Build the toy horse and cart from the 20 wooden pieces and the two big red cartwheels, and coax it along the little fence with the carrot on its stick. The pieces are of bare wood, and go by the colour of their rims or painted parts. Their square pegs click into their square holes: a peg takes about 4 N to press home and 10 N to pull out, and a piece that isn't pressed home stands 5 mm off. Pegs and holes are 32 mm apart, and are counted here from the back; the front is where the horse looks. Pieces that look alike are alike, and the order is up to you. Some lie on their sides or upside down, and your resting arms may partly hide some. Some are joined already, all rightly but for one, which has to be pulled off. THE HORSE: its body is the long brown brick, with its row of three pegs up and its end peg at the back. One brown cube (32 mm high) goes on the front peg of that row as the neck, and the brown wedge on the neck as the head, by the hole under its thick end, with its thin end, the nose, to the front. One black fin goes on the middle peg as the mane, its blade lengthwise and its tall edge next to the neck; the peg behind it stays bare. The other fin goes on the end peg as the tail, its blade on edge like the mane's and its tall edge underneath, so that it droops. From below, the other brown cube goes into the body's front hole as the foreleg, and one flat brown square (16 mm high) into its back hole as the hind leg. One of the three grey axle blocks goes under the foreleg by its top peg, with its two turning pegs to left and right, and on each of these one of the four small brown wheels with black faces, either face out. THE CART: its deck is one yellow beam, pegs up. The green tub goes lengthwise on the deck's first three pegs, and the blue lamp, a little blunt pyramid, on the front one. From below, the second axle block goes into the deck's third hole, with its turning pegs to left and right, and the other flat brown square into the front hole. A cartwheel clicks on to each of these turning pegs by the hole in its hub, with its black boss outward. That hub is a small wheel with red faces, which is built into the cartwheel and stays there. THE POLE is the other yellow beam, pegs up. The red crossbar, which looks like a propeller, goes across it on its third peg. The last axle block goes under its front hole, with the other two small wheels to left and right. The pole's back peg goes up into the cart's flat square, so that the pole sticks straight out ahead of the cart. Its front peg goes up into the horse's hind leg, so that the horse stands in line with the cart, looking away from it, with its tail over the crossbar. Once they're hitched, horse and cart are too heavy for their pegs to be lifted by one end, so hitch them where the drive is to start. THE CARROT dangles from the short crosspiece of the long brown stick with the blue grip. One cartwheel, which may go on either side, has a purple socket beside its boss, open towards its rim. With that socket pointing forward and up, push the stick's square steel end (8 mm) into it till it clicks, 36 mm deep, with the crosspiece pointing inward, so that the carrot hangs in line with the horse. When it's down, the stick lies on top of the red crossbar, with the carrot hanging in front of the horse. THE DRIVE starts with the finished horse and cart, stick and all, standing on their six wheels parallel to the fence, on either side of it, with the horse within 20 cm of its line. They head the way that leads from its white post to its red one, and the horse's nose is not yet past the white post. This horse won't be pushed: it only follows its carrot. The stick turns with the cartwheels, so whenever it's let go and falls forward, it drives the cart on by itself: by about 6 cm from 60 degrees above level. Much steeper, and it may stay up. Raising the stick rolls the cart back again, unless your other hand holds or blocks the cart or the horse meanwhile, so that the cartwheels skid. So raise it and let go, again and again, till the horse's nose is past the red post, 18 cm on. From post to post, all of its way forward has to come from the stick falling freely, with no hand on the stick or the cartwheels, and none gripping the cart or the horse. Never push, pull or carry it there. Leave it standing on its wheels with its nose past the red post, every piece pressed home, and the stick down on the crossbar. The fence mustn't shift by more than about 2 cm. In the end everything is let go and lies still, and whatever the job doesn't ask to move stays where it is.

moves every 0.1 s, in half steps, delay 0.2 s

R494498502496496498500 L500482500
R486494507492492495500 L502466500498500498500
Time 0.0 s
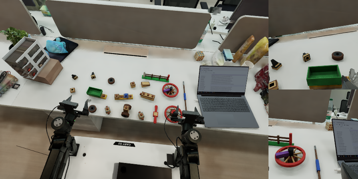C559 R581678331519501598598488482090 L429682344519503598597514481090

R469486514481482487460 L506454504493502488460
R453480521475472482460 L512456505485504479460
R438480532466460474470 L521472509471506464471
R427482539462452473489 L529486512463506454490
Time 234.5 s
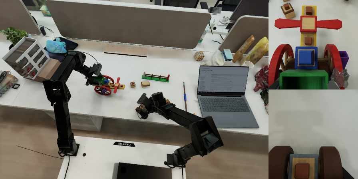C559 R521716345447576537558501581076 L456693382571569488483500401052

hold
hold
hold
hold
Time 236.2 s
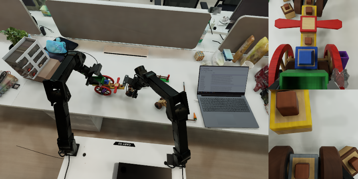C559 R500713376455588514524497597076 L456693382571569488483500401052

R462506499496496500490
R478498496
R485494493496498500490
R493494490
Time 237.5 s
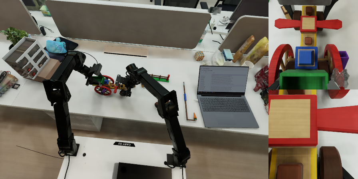C559 R491713376455589509518499598076 L456693382571569488483500401052

hold
R496500498500498500490
R492498497498496500490
R494498496
R498498496
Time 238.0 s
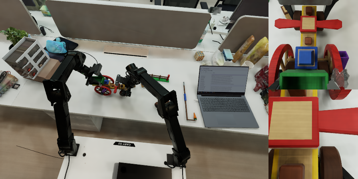C559 R490713376455589508517500598076 L456693382571569488483500401052

R500496498
R500496500
R500496500
R500496500
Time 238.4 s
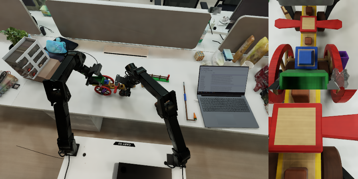C559 R490712376455589507517500599076 L456693382571569488483500401052

R500496500
R498496500
R498494500
R498492500
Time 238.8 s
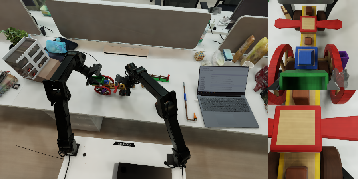C559 R490712376455589507517500599076 L456693382571569488483500401052

R500492500
R500494500
hold
hold
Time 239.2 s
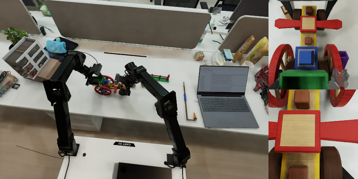C559 R489710376455589507517501599076 L456693382571569488483500401052

hold
hold
R498500500502500502490 L502500500502500506490
R498504500502500504490 L506500500503500512490
R498508500503500510490 L508500499503500520490
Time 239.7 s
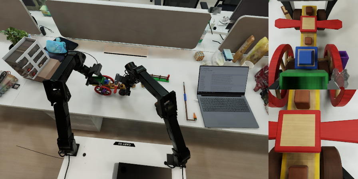C559 R489711376455589507517501599076 L456693382571569488483500401052

R496510500503500518490 L506500500506500526490
R494510504506500522490 L502502500506500526490
R492510505506500524490 L502502500506498526490
R492506507505500520490 L500502502503498518490
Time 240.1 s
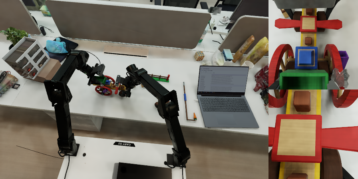C559 R489715375447584508517501599076 L459693381561578489482500402052

R492502505505500518490 L498502502503498514490
R492498505505500512490 L496502502501498508490
R492498505504500506490 L496502502
R492498505504500504514 L496502502500500504514
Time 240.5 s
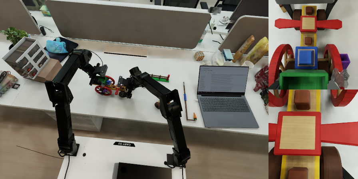C559 R489716376440580509517501599076 L460693381557582490482500402052

R494500502502500502514 L496502500500500504509
R496500502502500502512 L500500500500500502506
L510488501502500494500
L508488501501500492500
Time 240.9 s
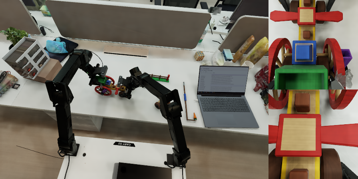C559 R488716376439579510516500599088 L458695381552585489482498402060

L508490501501500492500
L506490502
R512486497 L494462504510500495500
R520474497 L482432505518500493500
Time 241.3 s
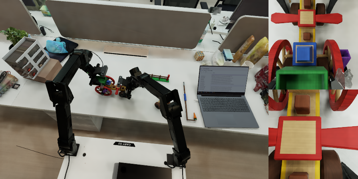C559 R488716376439579510517500599088 L459694381554584489482499402060

R536452494 L479412511522498492494
R550442493 L479414515520498493494
R559452490500502500500 L514456523512494497500
R561468490500504498500 L550492529506490498500
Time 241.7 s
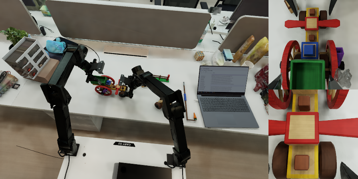C559 R494708375439578511518500598088 L455680383557582499484510402055

R577476487498510498500 L587520542504484498500
R593474482498514498500 L602530555504478498500
R608470474500516500500 L610540555504476496500
R612472468500518500500 L612542550502474494500
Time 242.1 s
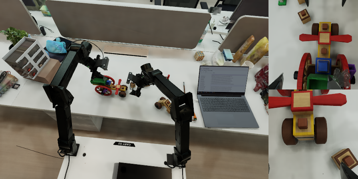C559 R511701373440579516527501596088 L472682389559581506492512401055

R609478456500518500500 L613546544501474492500
R605482449500518500500 L613552538499474490500
R589488450500516500500 L612556528497476488500
R575494453500514500500 L612558522497476488500
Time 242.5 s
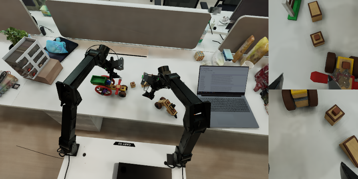C559 R531697365443579523538501592088 L492690394561579511504510401055

R548500463500508500500 L609562512495478488500
R530502474500504498500 L609566507495478486500
R511504487 L592562500495480486500
R504502494 L578554499497482488500
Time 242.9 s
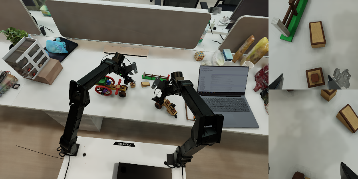C559 R542696358445578528545500589088 L513704393564575513516503401055

R502504498 L552532504499486490500
R502504498 L535520508502490494500
R502504498 L517506513504494496500
R502504498 L507500514506496498500
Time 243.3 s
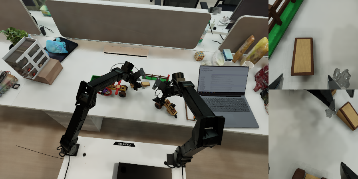C559 R542696358445578528546500589088 L524713390567573514523497403055

R500504498 L503496514506496498500
L503496514506496498500
L503496512506498500500
L503494512506498500500
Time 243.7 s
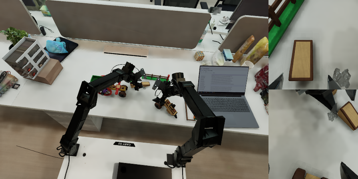C559 R542696358445579528545500589088 L524714391567573514524497403055

L503496510
L502498506
hold
hold
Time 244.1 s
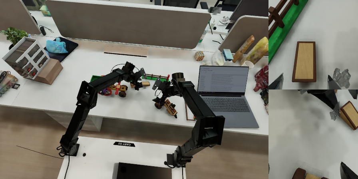C559 R542696358445579528545500589088 L525713392567572516525499403055

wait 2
L510508503
L518516505
L524524504
L528526506
